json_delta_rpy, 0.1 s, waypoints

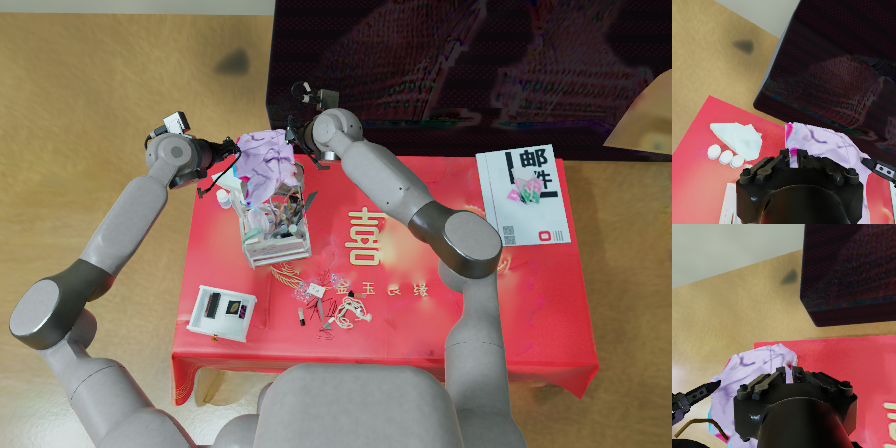R 748 125 360, 43 43 -79, 13 -90 -42, 9. L 719 255 358, 57 -23 -79, 24 -88 42, 9. Camera 63 -20 1426, 39 2 -92, 3 -100 -1

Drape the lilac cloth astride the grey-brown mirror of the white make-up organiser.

{"right": {"position": {"x": -9.4, "y": -2.2, "z": 4.5}, "rotation": {"roll": 0.1, "pitch": -0.4, "yaw": 0.0}, "grip": 0.00}, "left": {"position": {"x": -11.4, "y": -3.7, "z": 4.9}, "rotation": {"roll": -0.2, "pitch": 0.2, "yaw": 0.1}, "grip": 0.00}}
